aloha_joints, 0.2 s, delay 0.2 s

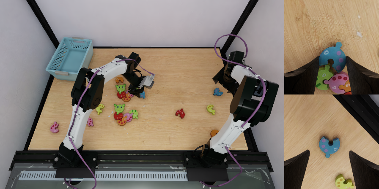R joints -18 110 75 -29 16 27, 392 -469 66, 32 -39 -86, -77 -64 0, 76. L joints -30 135 107 -56 40 81, 364 0 38, -25 -58 -77, -92 40 -1, 50. Camera -119 -3 849, 50 0 -86, 0 -100 0
[-0.529, 2.351, 1.866, -0.985, 0.698, 1.421, 0.56, -0.321, 1.916, 1.311, -0.508, 0.271, 0.480, 0.85]

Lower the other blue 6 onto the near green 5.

[-0.516, 2.374, 1.900, -1.011, 0.701, 1.436, 0.42, -0.320, 1.956, 1.265, -0.440, 0.284, 0.524, 0.84]
